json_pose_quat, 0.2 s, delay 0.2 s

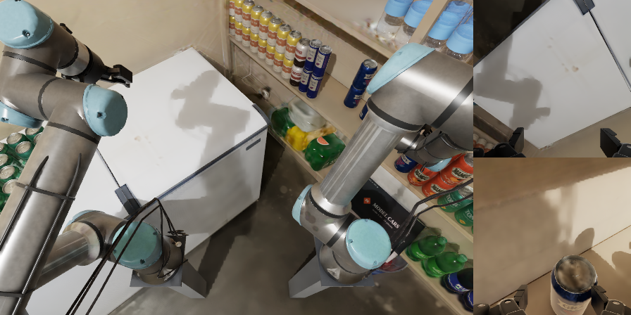R 430 -689 125, 5 -67 -74, -100 -8 0, 74. L 372 371 470, 50 2 -87, -1 100 1, 87. Camera -179 22 977, 52 2 -85, 0 -100 -2
{"right": {"position": [0.430, -0.689, 0.125], "rotation": [0.247, 0.685, -0.632, 0.266], "gripper": 0.074}, "left": {"position": [0.372, 0.371, 0.470], "rotation": [0.256, -0.005, 0.967, 0.008], "gripper": 0.087}}

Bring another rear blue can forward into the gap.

{"right": {"position": [0.419, -0.704, 0.115], "rotation": [0.256, 0.618, -0.710, 0.220]}}
